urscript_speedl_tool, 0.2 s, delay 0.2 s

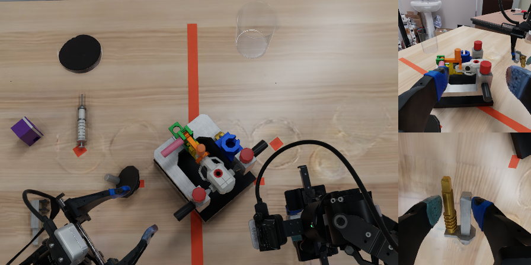R 154 751 83, -15 99 7, -17 -10 98, 32. L -83 646 93, 80 -2 59, 59 -1 -80, 60. Camera 816, 0 95 30, 100 0 0

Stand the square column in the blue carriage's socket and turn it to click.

speedl(in_tool([0.098, 0.021, -0.052, -0.09, 0.58, -0.39]), a=5) # right
rq_move(255) # right
speedl(in_tool([0.005, 0.021, 0.019, -0.17, 0.31, 0.58]), a=5) # left
rq_move(95) # left
